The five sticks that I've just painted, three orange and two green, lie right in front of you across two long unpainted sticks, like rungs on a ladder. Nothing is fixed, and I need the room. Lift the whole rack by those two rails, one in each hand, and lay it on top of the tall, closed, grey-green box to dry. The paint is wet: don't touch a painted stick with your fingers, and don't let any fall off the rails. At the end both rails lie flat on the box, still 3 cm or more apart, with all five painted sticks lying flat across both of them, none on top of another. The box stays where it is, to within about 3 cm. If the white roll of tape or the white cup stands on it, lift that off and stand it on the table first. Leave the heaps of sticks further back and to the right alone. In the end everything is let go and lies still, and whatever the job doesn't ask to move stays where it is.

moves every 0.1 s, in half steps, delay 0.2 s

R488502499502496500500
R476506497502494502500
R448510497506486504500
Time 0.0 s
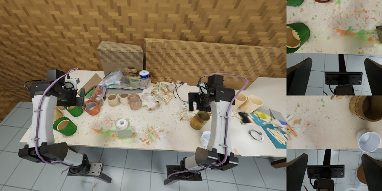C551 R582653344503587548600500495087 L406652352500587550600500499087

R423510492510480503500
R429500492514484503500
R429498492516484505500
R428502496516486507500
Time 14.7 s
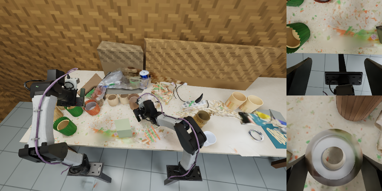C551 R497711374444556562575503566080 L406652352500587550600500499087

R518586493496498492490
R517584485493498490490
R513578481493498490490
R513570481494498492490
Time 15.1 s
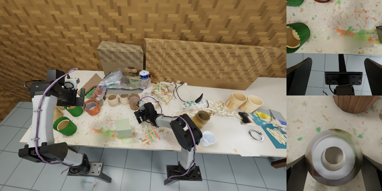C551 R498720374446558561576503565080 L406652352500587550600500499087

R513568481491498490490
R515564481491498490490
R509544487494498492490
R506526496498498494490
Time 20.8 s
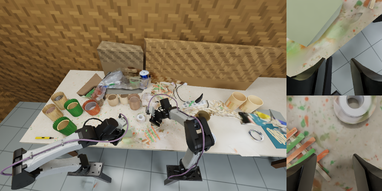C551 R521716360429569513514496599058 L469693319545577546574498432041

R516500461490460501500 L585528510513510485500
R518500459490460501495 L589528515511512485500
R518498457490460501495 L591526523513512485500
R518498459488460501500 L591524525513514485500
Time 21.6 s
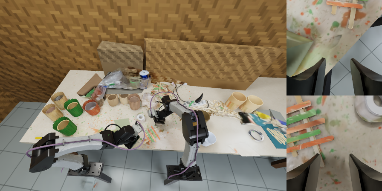C551 R526717359433573487476495597045 L490709320553573543564499423041

R518496459486478499500 L575492514511518483500
R516496461486480497500 L575482514509516482500
R516498465486482497500 L573486512507516484500
R518498465486486497500 L567488511507514486500
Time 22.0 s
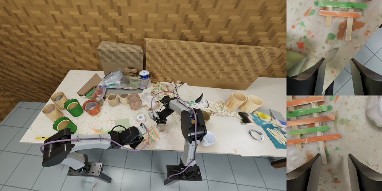C551 R528717357436574478462496593043 L497715322555572542560501420041

R516498467486488497500 L560486507507514486500
R516496469486490497500 L554482507507512486500
R515496471486492497495 L552482505505512486500
R514496469484492497495 L552482505505512488500
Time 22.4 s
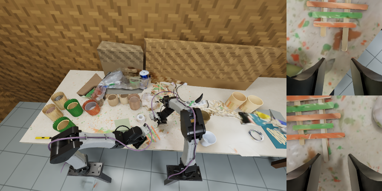C551 R529717356439575473455496589043 L502718324558571541557501418041

R514496469484494497500 L550484505505512488500
R512496469484494499500 L548484506505512488500
R510496469484496499500 L542482502505510488500
R510496469484498499500 L538478502505510490500
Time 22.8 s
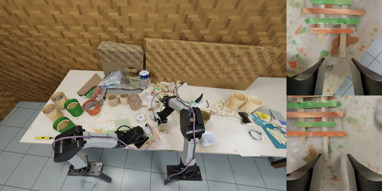C551 R529718356441575471451496587038 L505719324559570540555501417041

R509496472484500499500 L536476502505508490500
R509494472484500499500 L534478502503508490500
R507494476486500499500 L532480500503508490500
R505496480490500499500 L532480500503508490500
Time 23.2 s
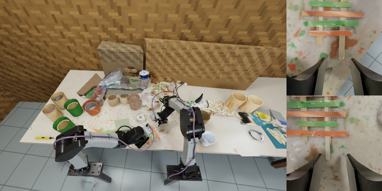C551 R530718355441575469450497587038 L506719324560569540555501416041

R501496486492500498500 L526482501504506492500
R500498492 L518488501502504494500
L508494500
hold
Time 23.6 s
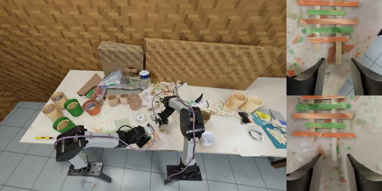C551 R531717352442573465450502587038 L509716324564566539552500415041

hold
hold
R498514504504500502500 L496512498
R498528504506500502500 L492524498
R498540508508498502500 L494532498
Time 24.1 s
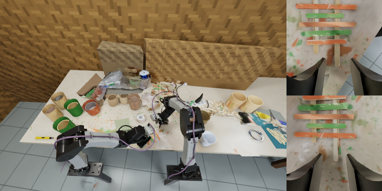C551 R531717352442573464450503587038 L510716324564566539552500414041

R499550510508498502500 L492542496500500500500
R499554510506498502500 L486552495
R499554510506498502500 L484556493
R500550506 L482554493
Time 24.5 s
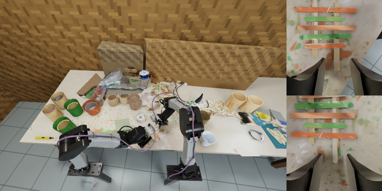C551 R531722352442573464450502586038 L511720325566564539552500414041

R500546504 L482550493498500504500
R500538502504498502500 L480542491498500506500
R500532502 L480536491498500506500
R502528500502500500500 L480532491498500506500
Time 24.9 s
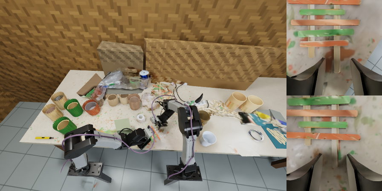C551 R531727352442573464449503586038 L511725325565565539552500414041

R502524500 L478532491496500506500
R502522498 L475532489496498508500
R502522496 L475530489496498508500
R502516500 L484518495498498506500
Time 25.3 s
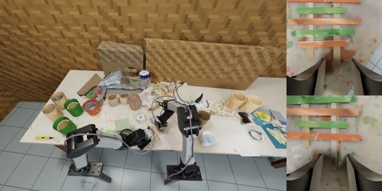C551 R531728352442573463449503586038 L511727325565565539551500414041

R500508504 L494508498498498504500
R500508504 L492508498
R500508504 L492508498
R500508504 L492508498
R500508504 L492508498
R500508504 L492508498
R500508504 L490508499
R500508504 L492508498
R500508504 L492508498
R500508504 L492508498
R500508504 L492508498
R500508504 L492508496
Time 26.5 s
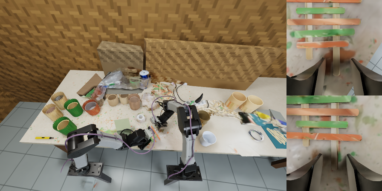C551 R531728352442573463449503586038 L511727325565565539551500414041

R500508504 L492508496
R500508504 L492508496
R500504502 L496504498
R500500500 L500500500
R500500500502500500462 L500500500498500502460
R500500500502500500462 L500500500500500500460
R504500494498500498482 L500500502500500500479
R504500492498500496491 L500500502500500500490
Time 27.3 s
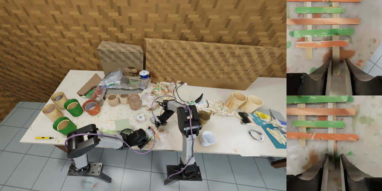C551 R530728353441573465449501586014 L511727324564566538551500414015

R504500492498500496491 L500500502500500500490
R504500492498500496491 L500500502502500500490
R504500492
R504500492
R506500492
R506500492
R506500492
R506500492
R504500492
R506500492
R506500492
R506500492
R506500492
R506500492
R506500492
R504494494 L500498502
R504488496
R504486496 L500496502
R504484498 L502492504500500498491
R504482498 L504486504
R504482498 L504486504
R504482498 L504486504
R506482498 L504486504
R506482498 L504486504
R504482498 L504486504
R502482498 L504486502
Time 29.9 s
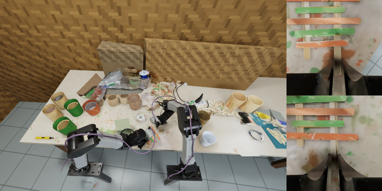C551 R530728353441573465449501586010 L511727324564567538551500414010

R500484498 L504488502
R498486500 L506488500
R496486502 L504488502
R494488502 L504488500
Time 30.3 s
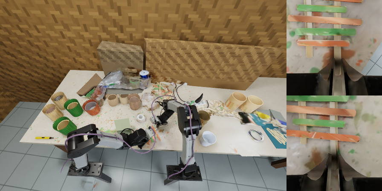C551 R532728353443574464449504586010 L511727324564567538551500414010

R494490504504500506491 L504490500
R494492502 L506490500
R496498500 L504492500
R494500498 L504494500
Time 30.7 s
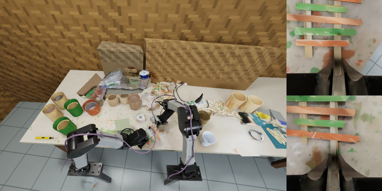C551 R532726353443574465449503586010 L511727324564567538551500414010

R494500498 L504496500
R496502498
hold
hold
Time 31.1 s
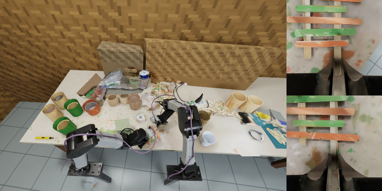C551 R531726353443574465450502586010 L511726325564566538551500414010

hold
hold
hold
hold
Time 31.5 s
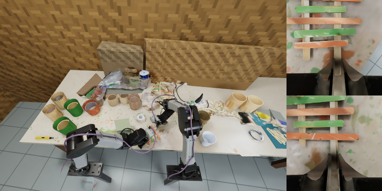C551 R531726353442573465450502586010 L511726325564566538551500414010

hold
hold
hold
hold
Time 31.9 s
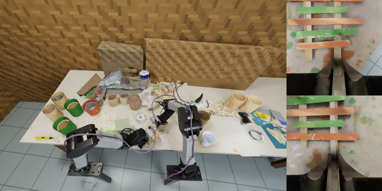C551 R531726353442573464449502586010 L511726325564566538551500414010

R500498504 L502496502
R500496502 L502494502
R500494502 L500492500
R500492502 L500492500
R500492502 L498494498
R500492502 L498496498
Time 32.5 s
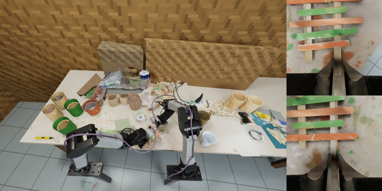C551 R531726353442573464449502586010 L512725325565566538551500414010

R500492502 L496500498
R500494502 L494502498
R500494502 L494502498
R500494500 L494502498
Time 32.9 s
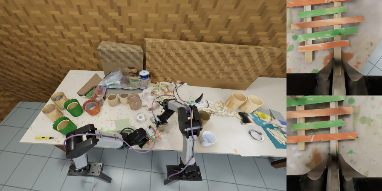C551 R531726353442573465449501586010 L512724325565565539551500414010

R500494500 L494502498
R500494500 L494504498
L496504496
L496504498
L498502498
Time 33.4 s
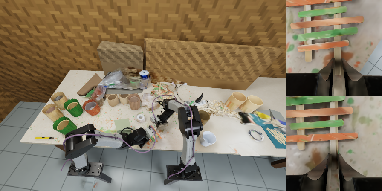C551 R531726353442573465449501586010 L512724325565566539551500414010

hold
hold
hold
hold
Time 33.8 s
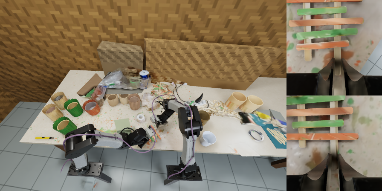C551 R531725353442573465449501586010 L512725325565566538551500414010

hold
R494496498496504500491 L498500500502502500490
R488488495492506502491 L496498500502506502490
R488484495492508502491 L492496500500506502490
R490482493492508502491 L490494499500506504490
R490480493492508500491 L488492497498506504490
R490476493492506500491 L484490497498506504490
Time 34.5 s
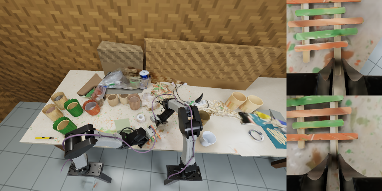C551 R530724353441572465451502587010 L511723325565566538550501413010

R488472493494506500491 L482486499496506504490
R487470491494506500491 L482484499496506504490
R486468491492506500491 L480482499496506504490
R484466493492506500491 L482480497496504504490
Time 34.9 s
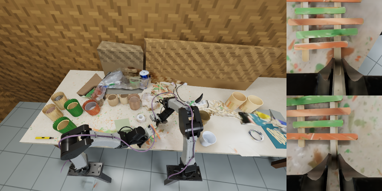C551 R529720353440572465452503588010 L509720325565566537548502413010

R482464493492504500491 L482474499496504504490
R483464489492504498491 L484472499496504504490
R482462491494504498491 L484470501496504502490
R482460491494506500491 L482470501496504502490
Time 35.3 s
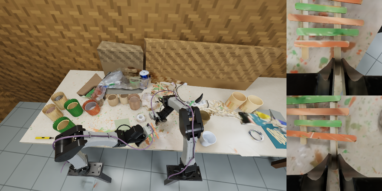C551 R528714353440572465453504588010 L507715325565567536548502412010

R482460493494506500491 L480470499496504504490
R482460495492506500491 L482468501496506504490
R480460495492506500491 L482466501496506502490
R480460495492506498491 L480468501496506502490
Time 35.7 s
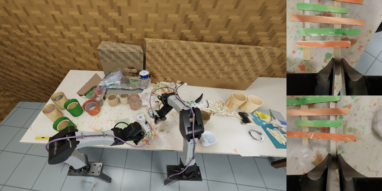C551 R526709353440572466454504589010 L504710326565567536547502412010

R480462493492506498491 L478470499496506502490
R478462495494506498491 L480470499496508502490
R480464493492508498491 L482468499496510502490
R480464491492508500491 L482468501496510502490
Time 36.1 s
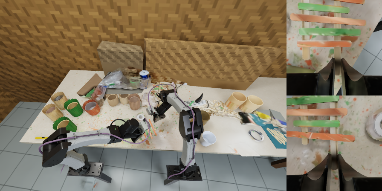C551 R523703354440572466455504589010 L501704327565567535546502411010

R474466503498510502491 L480470501496512502490
R469468518504510504491 L478472501496512502490
R465470522506510504491 L476476499496514500490
R463472522504512504491 L476476499496516500490
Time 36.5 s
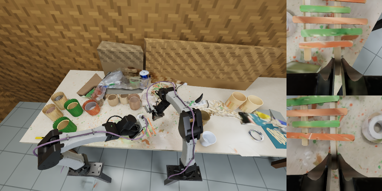C551 R520697355439572468457504590010 L498697328566567533544501410010

R463476522504514504491 L474478499496518500490
R461478522504516506491 L474478501496518500490
R463484528508516502491 L472482501496520498490
R466488536512516497491 L470484502496520498490
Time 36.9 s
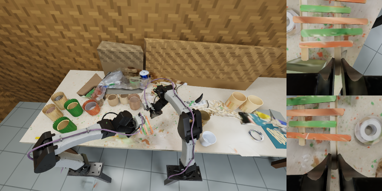C551 R516693356437572471461504592010 L493693330568567530539501408010

R462488538512518497491 L468488502496522498490
R460490538512518499491 L466488500496522498490
R458492536510518499491 L464490500496524498490
R454492536512518501491 L462490498496524498490
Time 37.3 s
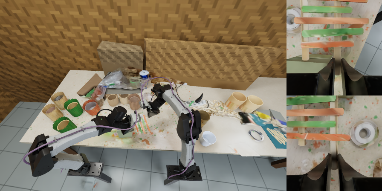C551 R511690357436573475467504594010 L487690332570567526534501406010

R450490535512518501491 L462492496496524498490
R448492535512518501491 L462494494496524496490
R448492533512518501491 L459494490496522496490
R446490533514518503491 L459494490496522496490
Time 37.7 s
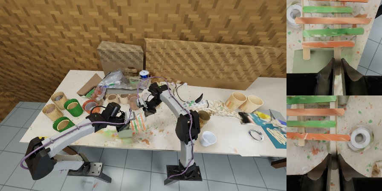C551 R505689357435573478473505596010 L479689334572567521528501404010

R449502525510518501491 L459496488496520496490
R451514517506518500491 L459498486494520496490
R453516514506516500491 L457510476490518499490
R451516515506516500491 L454524466486518499491
